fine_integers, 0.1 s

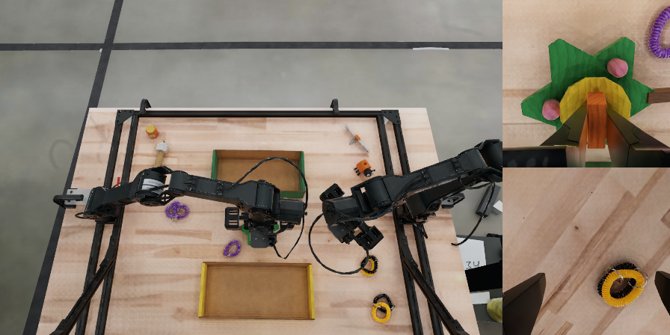R -49 -236 96, 0 15 -99, 78 62 9, 80. L -47 -3 71, 0 1 -100, 0 100 1, 12. Camera -301 6 1047, 41 1 -91, 0 -100 -1
-4851,-23597,9561,-13175,-27679,-2067,7953,-4694,-295,7101,-21,31415,96,1173

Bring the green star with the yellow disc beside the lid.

-4828,-23999,9548,-13224,-27806,-2003,8040,-4605,-606,6893,231,31412,112,0
